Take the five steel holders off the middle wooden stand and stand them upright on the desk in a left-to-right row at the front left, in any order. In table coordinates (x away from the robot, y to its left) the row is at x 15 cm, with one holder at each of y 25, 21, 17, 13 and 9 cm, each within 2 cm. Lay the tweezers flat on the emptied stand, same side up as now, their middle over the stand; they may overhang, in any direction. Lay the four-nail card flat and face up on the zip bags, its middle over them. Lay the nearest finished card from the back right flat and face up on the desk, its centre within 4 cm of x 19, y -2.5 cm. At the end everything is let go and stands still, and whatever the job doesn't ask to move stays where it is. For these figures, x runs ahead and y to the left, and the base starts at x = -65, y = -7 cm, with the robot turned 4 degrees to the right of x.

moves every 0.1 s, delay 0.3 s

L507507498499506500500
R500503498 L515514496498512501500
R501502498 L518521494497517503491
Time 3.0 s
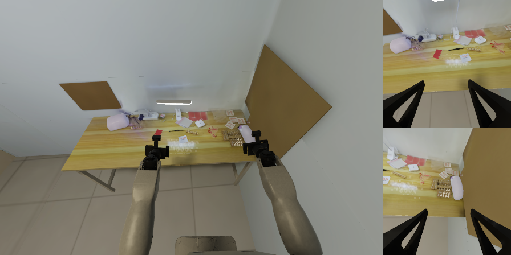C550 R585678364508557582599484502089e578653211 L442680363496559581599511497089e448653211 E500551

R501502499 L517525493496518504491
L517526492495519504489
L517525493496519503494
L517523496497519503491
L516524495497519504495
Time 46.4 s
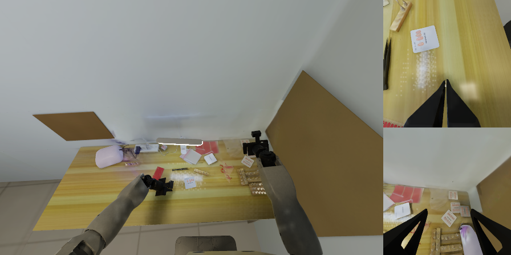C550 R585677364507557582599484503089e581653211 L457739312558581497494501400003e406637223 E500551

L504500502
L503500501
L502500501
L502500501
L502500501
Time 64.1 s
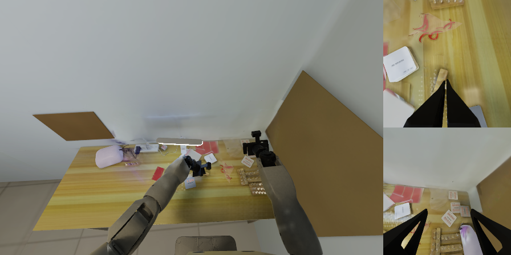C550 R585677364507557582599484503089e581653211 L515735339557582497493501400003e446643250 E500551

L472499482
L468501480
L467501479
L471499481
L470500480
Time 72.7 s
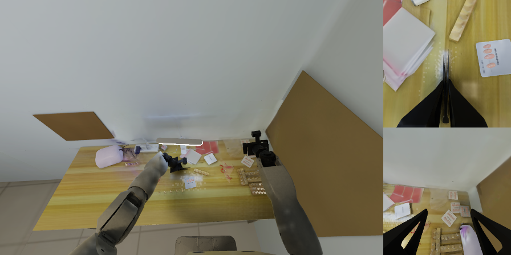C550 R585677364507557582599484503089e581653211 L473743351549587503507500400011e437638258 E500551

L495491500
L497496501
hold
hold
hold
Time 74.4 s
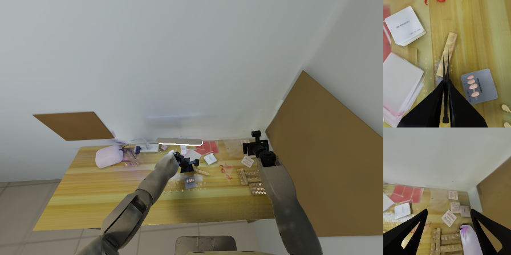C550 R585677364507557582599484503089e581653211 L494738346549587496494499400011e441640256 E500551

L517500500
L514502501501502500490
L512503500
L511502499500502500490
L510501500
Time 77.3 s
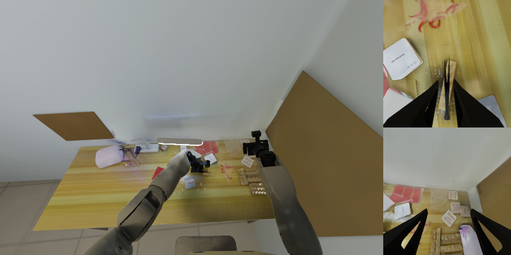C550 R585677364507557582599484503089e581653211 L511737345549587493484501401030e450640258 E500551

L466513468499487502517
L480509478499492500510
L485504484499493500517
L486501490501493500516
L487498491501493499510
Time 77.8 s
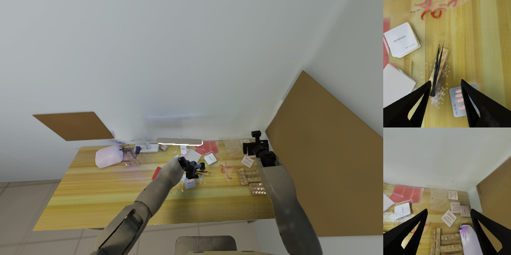C550 R585677364507557582599484503089e581653211 L500736337548588502502502400061e437644244 E500551

L484503489500494501500
L486505489499495501512
L490504490499496500512
L493502493500497500507
L493501494501497500500
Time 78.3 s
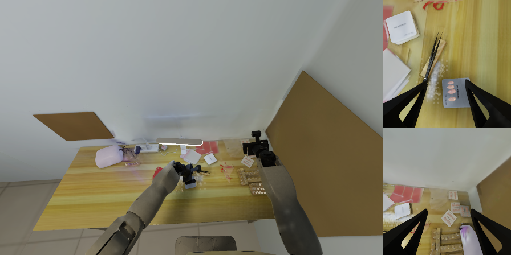C550 R585677364507557582599484503089e581653211 L495736333548587508513503401080e432646236 E500551

L491501495500496500500
L491502493499496500500
L493502495
L496501497
L498500500
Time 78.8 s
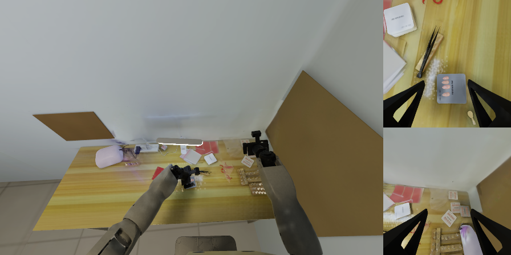C550 R585677364507557582599484503089e581653211 L493736330548587511518502402088e430646231 E500551

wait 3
L499503499
L500506497
L501506497
L502508496
L503508496
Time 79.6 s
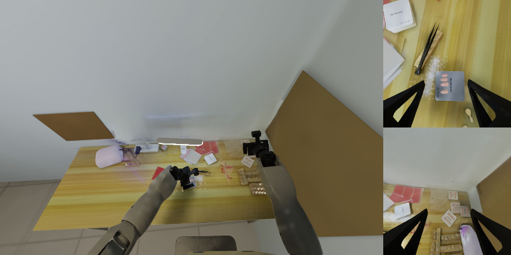C550 R585677364507557582599484503089e581653211 L491737329547587511520502402088e429646230 E500551

L503507496
L505507496501501500500
L504508496
L503507496
L501507496
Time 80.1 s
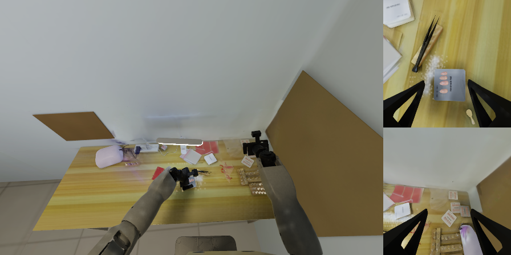C550 R585677364507557582599484503089e581653211 L490739329547587512520503402088e430646230 E500551

L500507497
L498507497
L498507498
L498507498
L497508498
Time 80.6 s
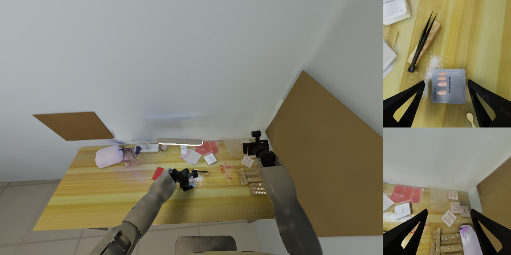C550 R585677364507557582599484503089e581653211 L490742328547587512520503402088e430647230 E500551

L498507498
L500500500
L500500500500500500500
hold
L501502498
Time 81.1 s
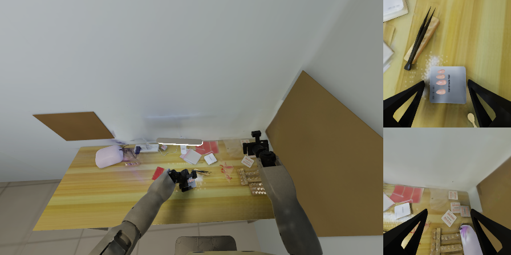C550 R585677364507557582599484503089e581653211 L489744328548587512519503402088e430647230 E500551

L500503498
L499505498
L498505498500500500470
L498504499500500501470
L497504501501499501481
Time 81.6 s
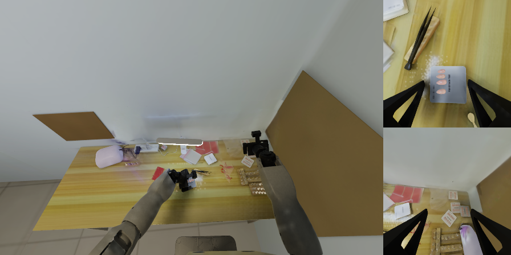C550 R585677364507557582599484503089e581653211 L489744328548587512519503402088e430647230 E500551

L498503500500500501488
L498504500500500501488
L498503500500500501488
L498497500
L499490500
L500485500
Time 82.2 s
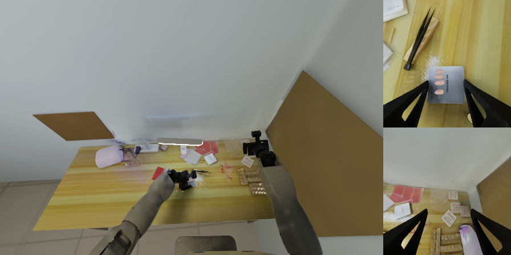C550 R585677364507557582599484503089e581653211 L489744327549586511519502402072e430647230 E500551

L502482500
L500489500
L500495500
hold
hold
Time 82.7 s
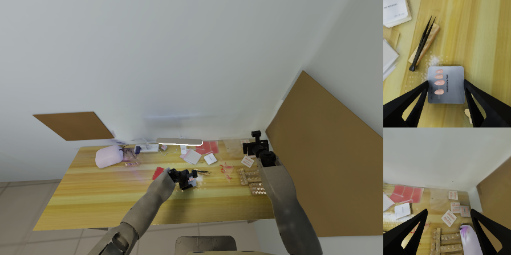C550 R585677364507557582599484503089e581653211 L489739327548587512519503402072e429646229 E500551

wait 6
L501494506
L502487513
L504488524501491500490
L505491533502484500490
L509495536501481499490
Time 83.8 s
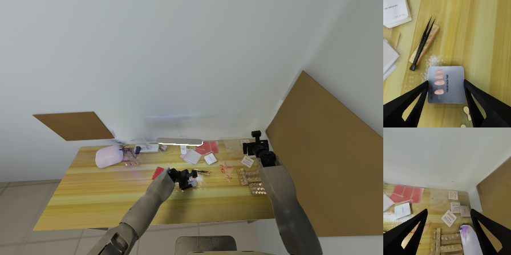C550 R585677364507557582599484503089e581653211 L489739327548587510519501402072e429646229 E500551

L516499531499482498490
L516499532500482499490
L514499532500482499490
L512497535500482499490
L511498536500482499490
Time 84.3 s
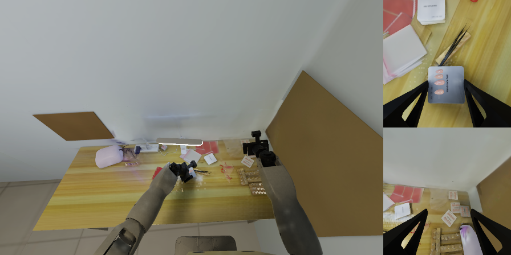C550 R585677364507557582599484503089e581653211 L489736341542587524545502411072e437648232 E500551

L514498535500482499490
L515498534500482498490
L515497534500482498490
L515497534500482499490
L513497522500490499490
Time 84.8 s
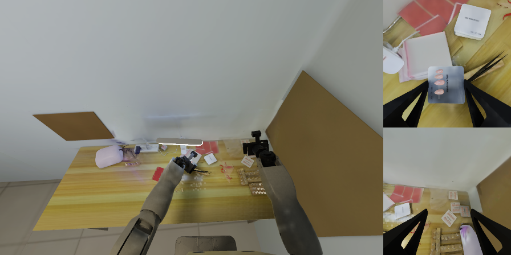C550 R585677364507557582599484503089e581653211 L490737358532587536571503430072e452648240 E500551

L514497519500491498490
L510498520501489499490
L504501520500488500490
L511501515500492499490
L512502513500495499490
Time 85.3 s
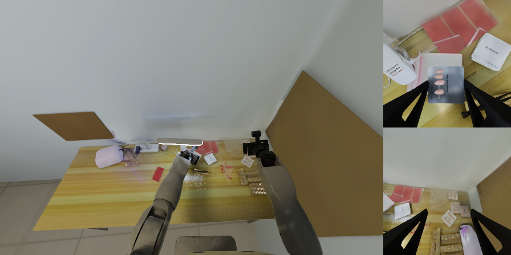C550 R585677364507557582599484503089e581653211 L493735371523587544586502450072e465645249 E500551

L509501513500496499490
L505501511500496499490
L504500509501497499490e500494511
L506502505e498496508
L503505502
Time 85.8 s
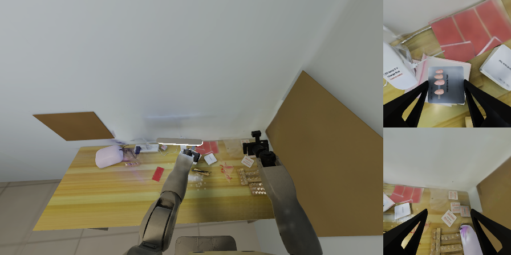C550 R585677364507557582599484503089e581653211 L494738376518587545592502461072e472641256 E500551

L498507502
L498503502
L500500502
L501498502
L502498502
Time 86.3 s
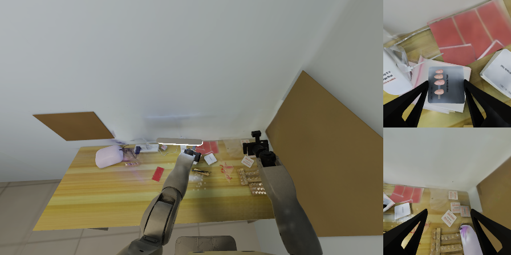C550 R585677364507557582599484503089e581653211 L496741377518587546593501463072e473640259 E500551

L502498502
L502498502
L501498502
L500498502
L500498502
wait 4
R502509500498504502500 L501500500500500500514
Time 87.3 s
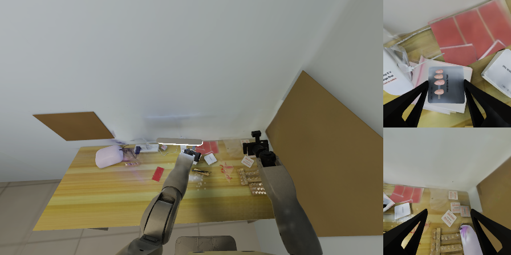C550 R585677364507557582599484503089e580653212 L496741378518587546593501463072e473639259 E500551

R504518500496508503500 L501500500500500500514
R505528501494511505500 L499491497500500500511
R503530502494512507500 L496482494
R504528502495511506500 L486482487
R502525502495510506500 L471495475
R500521502496508505500 L467505471
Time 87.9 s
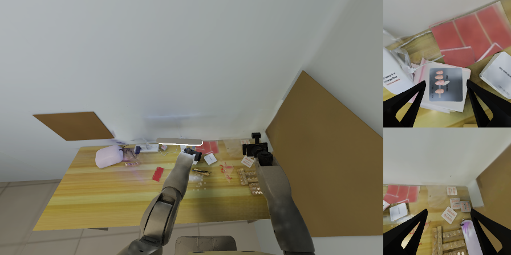C550 R588685364513562577599488493089e574653214 L496736379518586547593501463084e472640257 E500551

R503520502496509504500 L466506471e470512471
R503521502496509504500e493498513 L469501474e470510472
R502520502496508505500e497499512 L470498478
R504520502496508504500 L468497478
R506520503496509504500 L468498475
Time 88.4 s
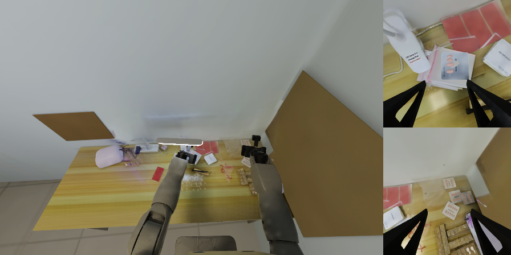C550 R591697364521570569597494476089e564653220 L486733369518586547593501463084e462647244 E500551

R503519503497509504500e495498514 L471498477
R499520503497508505500e499498514 L469501474
R503521503496508504500 L469501473
R508519502496508503500 L471499476
R506518503496509504500 L469499476499500501505
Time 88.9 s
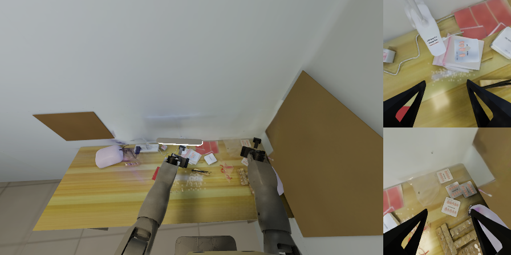C550 R593708364525576560593499462089e560652226 L472729361518586548593502463084e451650232 E500551

R501521503496509505500e501496518 L470498475499500501505
R497519504497508505500e505497516 L473499477
R505522503496509504500 L475500479
R512525501495511503500 L480500481
R506517503496508503500 L487500487
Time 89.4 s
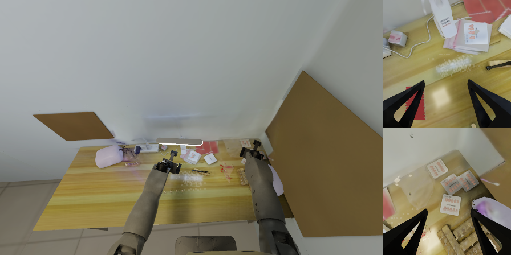C550 R595719365528582550586502449089e558650234 L459727351517586548593502463088e441651221 E500551

R498513505498505503500e508496514 L494502492
R496514504499504503500e510497511 L499502496
R503516502498504502500 L501500498
R510512500498504501500
R506508501
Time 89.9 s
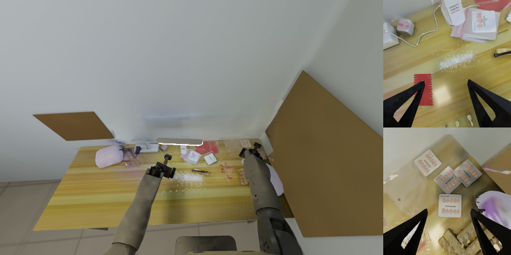C550 R597728365529587541578503438089e559648242 L451727345516586548593503463088e436650215 E500551

R502506502
R501506502e511500502
R501508501e513500501
R505507500
R507506499
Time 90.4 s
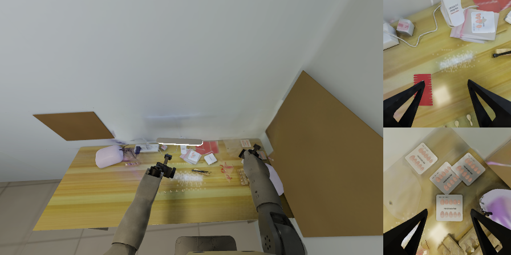C550 R598734365529588538576503435089e562647246 L451727345517586547593502463088e436650215 E500551

R503502501
hold
R500498502
hold
hold
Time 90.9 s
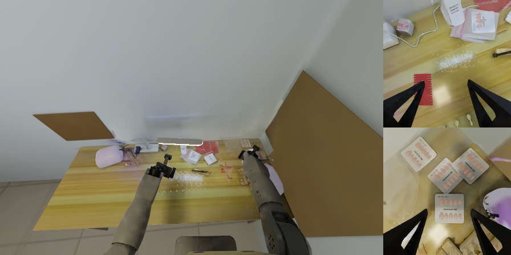C550 R599737365530588537576502435089e565647246 L451727345517586547593502463088e436650215 E500551

hold
R501503501
R502506501
R503506501
R503505501500501499500
R503505502
R502505502
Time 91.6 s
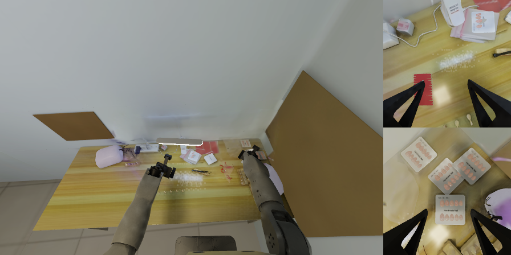C550 R599738366529588538576503435089e565646247 L451727345517586547593502463088e436650215 E500551

R503505502e509498505
R504506502500501500500e510498505
R506504500
R504503498
R499504497
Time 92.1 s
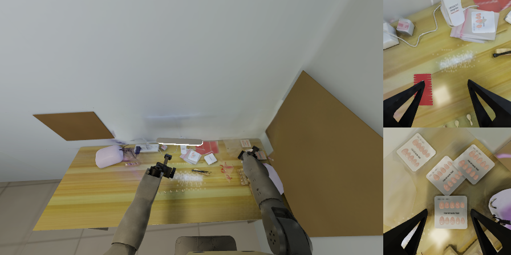C550 R599741366530588538575503434089e566645249 L451727345517586547593502463088e436650215 E500551

R497505496
R497507494
R496506495
R495507494
R494508493
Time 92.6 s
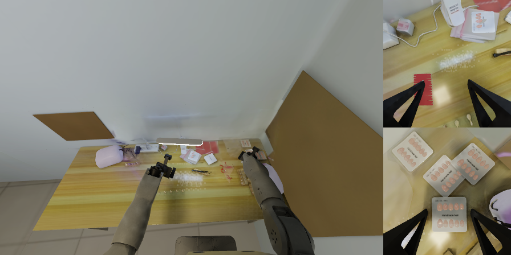C550 R600742366531587538575503434089e568645250 L451727345517586547593502463088e436650215 E500551

R494507494
R500500500
R500500500500500500500
hold
hold
